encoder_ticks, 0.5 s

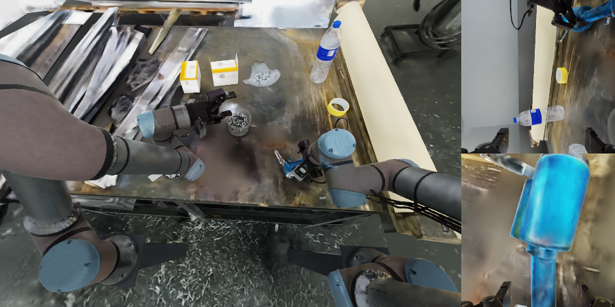R joints 103 -88 140 -155 -98 -95, 382 -251 61, 25 -8 -96, -92 -32 -21, 77. L joints 50 -58 123 -234 -112 -83, 524 44 240, 47 -87 -17, -5 17 -98, 88. Camera 71 23 760, 44 4 -90, 5 -100 -2
3219,1047,3640,282,932,966,77,2617,1388,3443,-612,774,1098,88

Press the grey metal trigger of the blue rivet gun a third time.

3226,994,3628,348,931,973,88,2617,1388,3443,-612,774,1098,88
